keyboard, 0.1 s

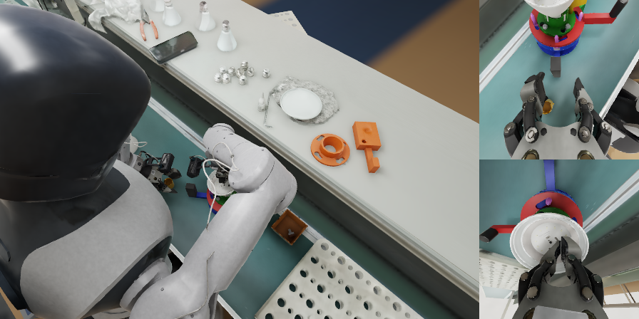R -55 931 479, 0 100 1, 13 -1 99, 0. L -241 955 469, 78 62 -10, -13 0 -99, 51. Camera 1065, 0 85 52, 100 0 0

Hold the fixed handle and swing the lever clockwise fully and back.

R> d1 w1
